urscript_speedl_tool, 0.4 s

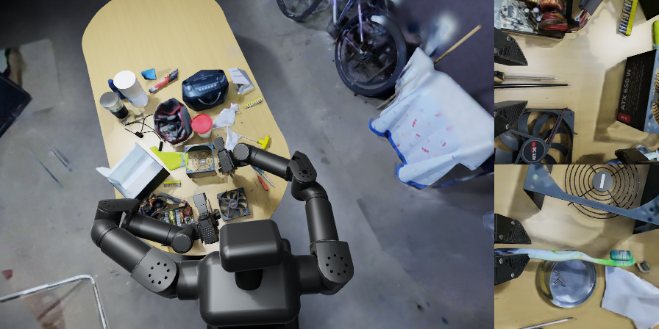R -99 1202 377, -6 99 13, 93 0 37, 13. L -181 1152 155, -12 93 36, 95 0 31, 45. Camera 1251, -1 95 32, 100 1 0

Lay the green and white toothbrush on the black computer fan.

speedl(in_tool([-0.119, 0.010, -0.067, 0.02, 0.00, -0.17]), a=5) # right
rq_move(255) # right
speedl(in_tool([0.000, 0.000, 0.000, 0.00, 0.00, 0.00]), a=5) # left
rq_move(149) # left
